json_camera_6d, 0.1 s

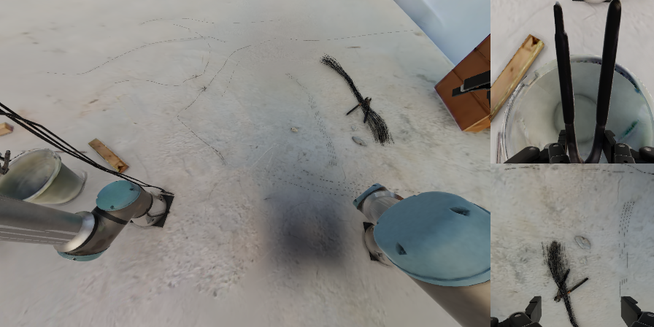R 654 -201 468, 7 1 100, -99 -9 7, 88. L -915 6 598, 23 50 83, -9 86 -50, 43. Camera 747, -3 -50 -87
{"right": {"position": [0.654, -0.201, 0.468], "rotation": [-0.086, 0.996, -0.008, -0.994, -0.085, 0.067], "gripper": 0.088}, "left": {"position": [-0.915, 0.006, 0.598], "rotation": [0.970, -0.041, -0.241, -0.088, 0.863, -0.498], "gripper": 0.043}}

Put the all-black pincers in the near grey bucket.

{"right": {"position": [0.654, -0.201, 0.468], "rotation": [-0.086, 0.996, -0.008, -0.994, -0.085, 0.067], "gripper": 0.088}, "left": {"position": [-0.908, 0.062, 0.698], "rotation": [0.889, -0.156, -0.431, -0.089, 0.863, -0.497], "gripper": 0.003}}
